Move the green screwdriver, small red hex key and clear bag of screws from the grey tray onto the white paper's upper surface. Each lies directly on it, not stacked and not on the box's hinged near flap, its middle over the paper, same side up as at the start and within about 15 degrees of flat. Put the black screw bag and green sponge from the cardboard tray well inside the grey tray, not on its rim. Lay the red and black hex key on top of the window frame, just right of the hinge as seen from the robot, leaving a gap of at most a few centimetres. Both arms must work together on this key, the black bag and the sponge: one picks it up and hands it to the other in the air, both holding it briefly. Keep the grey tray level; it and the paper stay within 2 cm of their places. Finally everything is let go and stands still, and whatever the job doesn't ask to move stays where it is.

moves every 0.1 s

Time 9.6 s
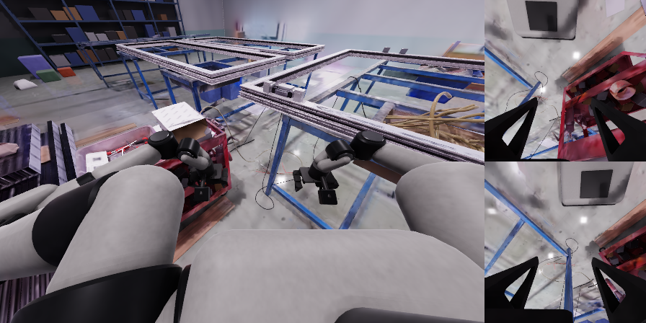C546 R563616322503600498400503504089e620553263 L469614324504600502400504496089e409557261

R499486506 L490494497500498500500
R501474512 L480489493499496500500
R502466517 L474487492499496501500e488435491
R503467516501500499500e498470512 L475490488498496501500e498403498
R502468515e497468512 L472488489499496503500
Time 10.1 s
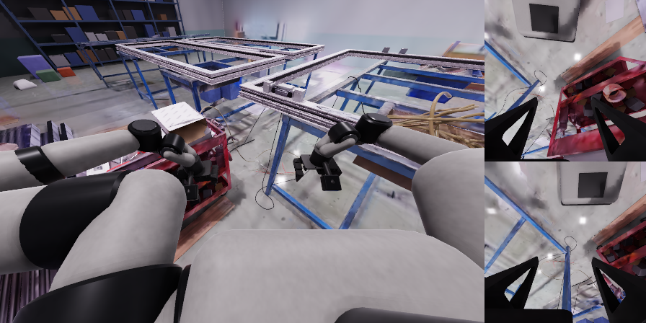C546 R561603326502600497400502502089e619546267 L460608321506600502401506490089e407532258

R503464519 L468484494501496505500
R503464520502501500500 L471486494500495503500e518440494
R500468515 L473487492499495502500e517454491
R501470514e493474510 L472487491499496502500
R502467516e491467510 L473485493500496501500
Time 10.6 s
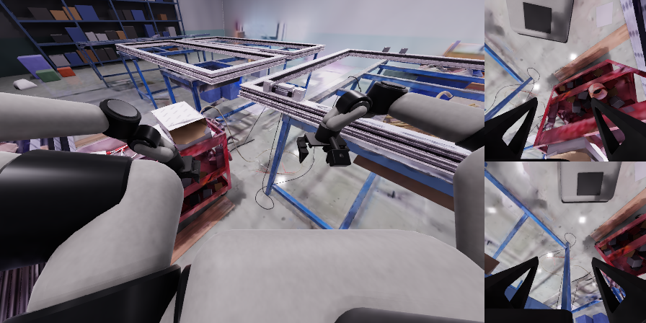C546 R562586333502600497400502502089e616534272 L448599318503600502402503483089e415504253

R501462518 L472484495501495501500
R500462518502500500500 L473485494500495501500
R500465517 L474486493500496501500e506487487
R501465517 L473486494500496501500e504490486
R500463517502500500500 L475485494500496501500
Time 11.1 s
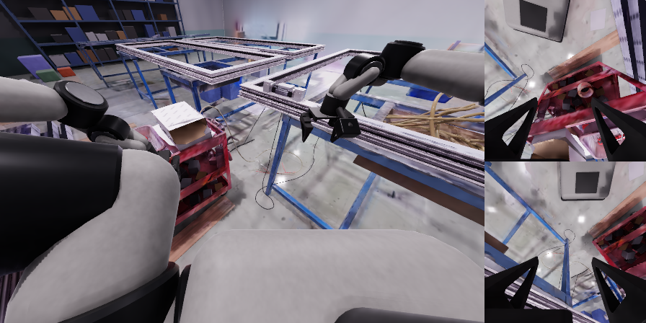C546 R561568341501600498400501502089e609517276 L435591315502600502403502475089e420495247

R500462517 L475484494501496501500
R500464516 L474486492500495500500
R499464516 L474485493500495500500
R498462517502499499500 L474486493500495501500
R498462517 L475486492499496501500e501496491
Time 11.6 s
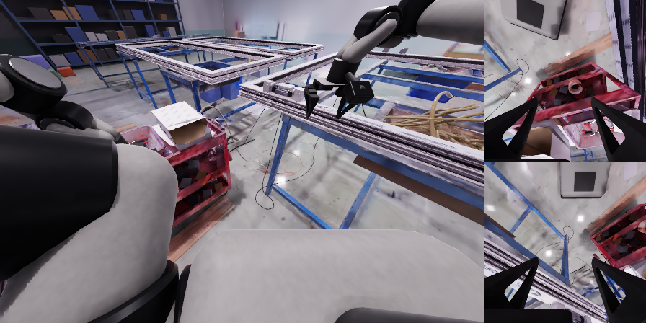C546 R561552348500600498400500501089e594501279 L422582311501600503405502468089e424490242

R497463516 L475486493499496501500e500498492
R496462516502499500500 L475486494500496500500
R495460517503499499500 L476487493500496500500
R495460516505500499500e471474508 L476484492500495500500e497483498
R497471511501499499500 L487486497e496481500
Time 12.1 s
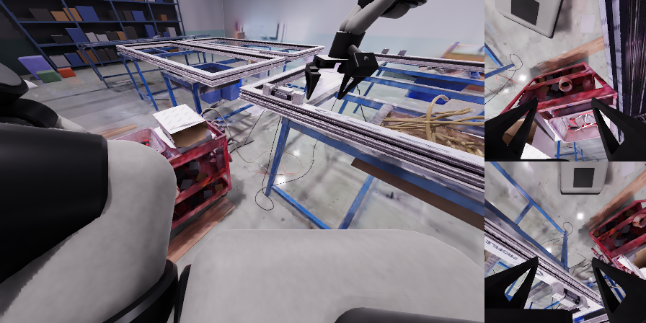C546 R560538356500600501400500500089e576490285 L411578309498600503408500460089e426488241

R499473510502500500500 L486486496500498499500
R503481508498500500500 L493490498
R503477509501501500500 L486487496499497500500
R503484507497500500500 L492491496
R502479508500501500500 L487491495500497500500
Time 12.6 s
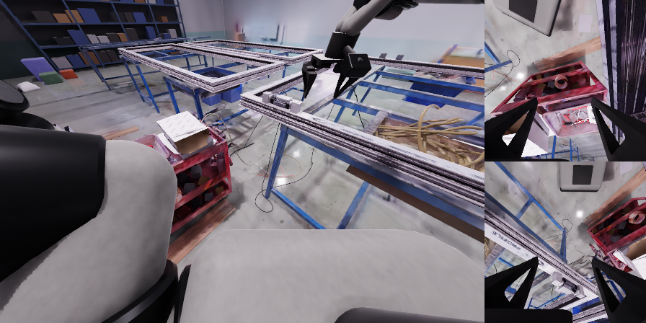C546 R557542358500600502400500501089e571495287 L402587308498600504409500459089e420494242

R504486507497500500500 L493494496
R503488506 L494494497
R503486506 L494492497499499499500
R502482507 L490491495499498499500
R502480508 L488490495499497499500
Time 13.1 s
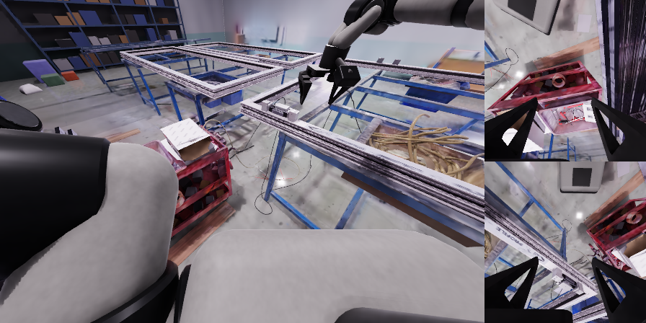C546 R561547359499600501400499500089e575498288 L401595305498600504410500456089e421497242

R502483507 L492492495
R503488505 L494494496
R503490504 L496495496499499499500
R503493504 L496498496
R503494503 L498499496499499500500
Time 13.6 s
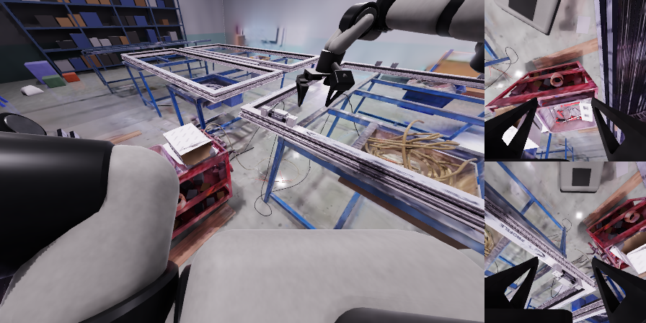C546 R557553363499600500400499498089e573502292 L396603304498600504412500453089e418502243

R503495503 L497499497
R503495503 L496499496
R503495504 L495500495499499500500
R503496503500500500500 L498500496
R504498502 L500501497
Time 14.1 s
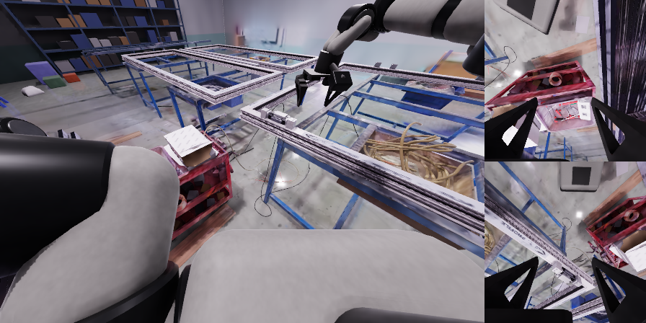C545 R560546364499600502400499498089e575496293 L397598303497600503412499453089e420496244

R504501501 L500502497
R504503500 L500502498
R503502500 L500502497
R503502500 L500502497
R503501501 L500502498
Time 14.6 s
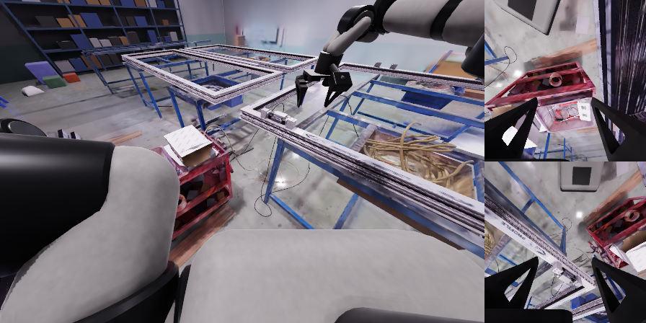C545 R560547364500600501400500498089e575497293 L397599303498600503412500453089e420496244

hold
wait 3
B505502500
B510503500
B514505499
B517507498
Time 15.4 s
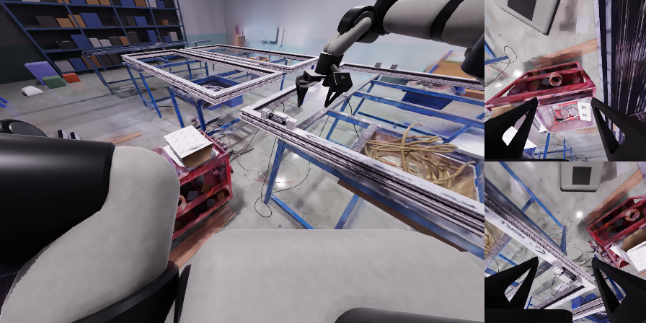C545 R560547365500600501400500499089e575497294 L397599303498600503412500452089e420496245

B518508498
B518508498
B518508498
B518507498
B517507498
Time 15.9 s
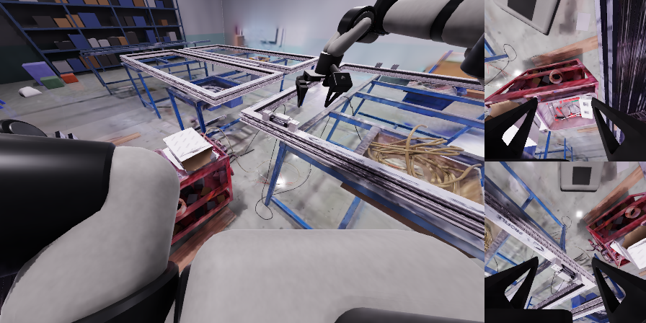C546 R558553368500600501400500502089e571502297 L392604312498600503411500455089e413502253

B517507498
B517508498
B518508498
B518508498
B518508498
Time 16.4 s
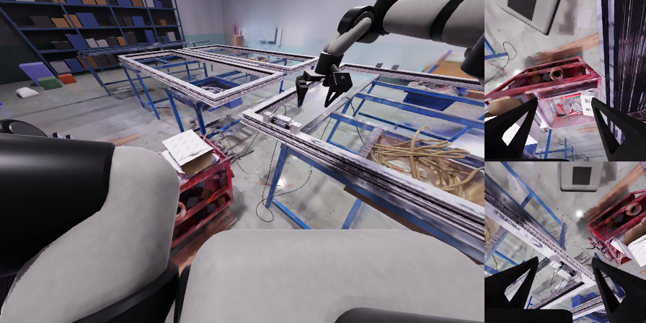C546 R559552366500600501400500499089e574502295 L395604306498600503412500453089e418502248

B518507498
B518507498
B518507498
B518508498
B517508497
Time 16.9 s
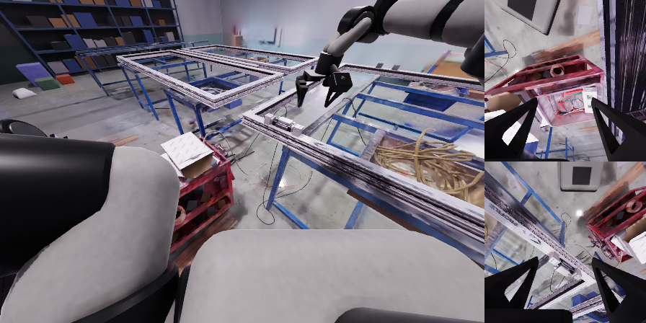C546 R559551366500600501400500500089e574500295 L395603307498600503411500454089e417500248

B517508497
B517508498
B518507498
B518507498
B518507498
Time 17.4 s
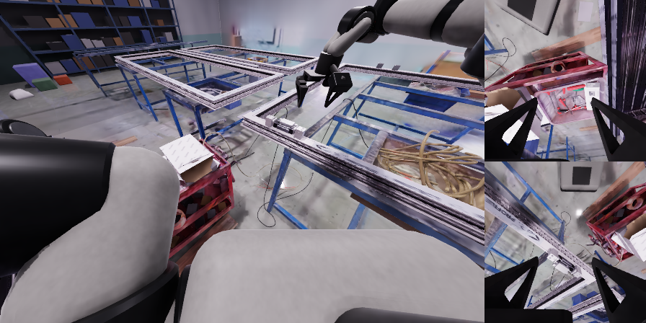C546 R559553366500600501400500500089e573502295 L395604308498600503411500454089e417502249

B518508498
B518508498
B518508498
B518508498
B517508497
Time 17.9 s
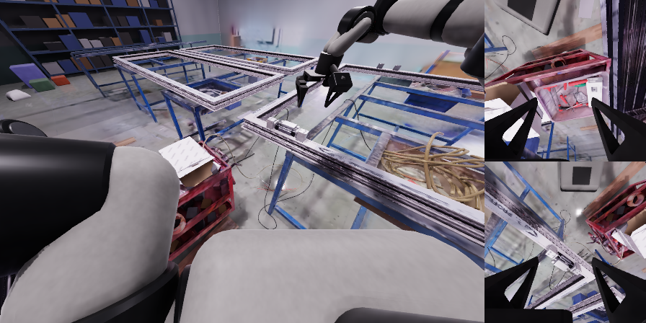C546 R559552364500600501400500499089e573502293 L395604304498600503412500453089e417501245

B517507497
B517507498
B518507498
B518508498
B518508498
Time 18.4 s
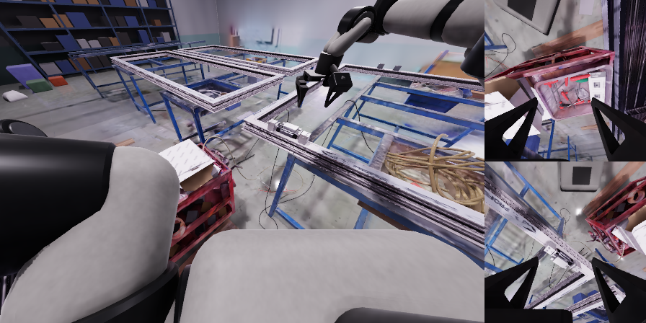C546 R560555365500600501400500500089e573504293 L395606306498600503411500454089e417504247

B518508498
B518508498
B518507498
B518507497
B517507498
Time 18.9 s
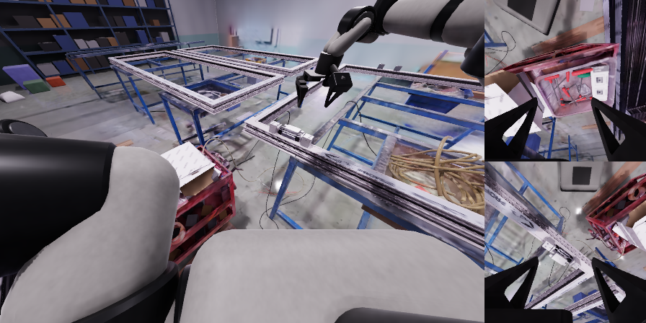C547 R558555363500600501400500499089e573504292 L394606302498600503412500453089e417504244

B517508498
B517508498
B518508498
B518508498
B518508497
